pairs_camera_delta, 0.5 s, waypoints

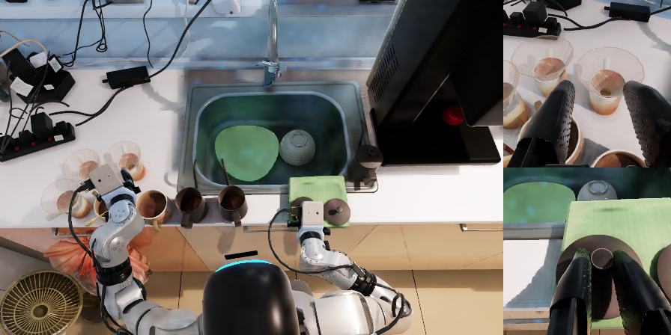R 140 107 833, 2 -56 83, 100 0 -2, 16. L -329 20 763, -45 -53 71, 86 -46 20, 37. Camera 862, -3 -44 -90

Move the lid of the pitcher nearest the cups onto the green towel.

R: position x=-1 y=+6 z=+3 rotation rx=-1.0 ry=-0.1 rz=-0.2 grip=-16 | L: position x=+0 y=+0 z=+0 rotation rx=+0.0 ry=+0.0 rz=-0.1 grip=+1
